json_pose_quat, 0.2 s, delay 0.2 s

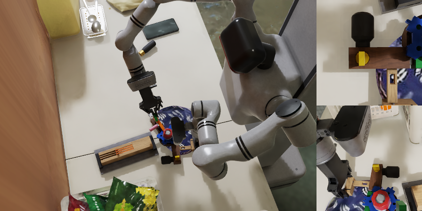R 323 -52 120, -21 58 -79, 97 7 -21, 6. L 184 68 26, -1 -1 -100, -11 -99 1, 45. Camera 436 542 1385, -9 -44 -89, -98 21 0
{"right": {"position": [0.323, -0.052, 0.120], "rotation": [0.296, -0.668, -0.669, -0.136], "gripper": 0.006}, "left": {"position": [0.184, 0.068, 0.026], "rotation": [0.004, 0.998, -0.055, -0.005], "gripper": 0.045}}

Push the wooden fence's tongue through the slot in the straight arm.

{"right": {"rotation": [0.296, -0.668, -0.669, -0.135], "gripper": 0.000}, "left": {"position": [0.190, 0.068, 0.026], "rotation": [0.003, 0.999, -0.053, -0.004], "gripper": 0.000}}
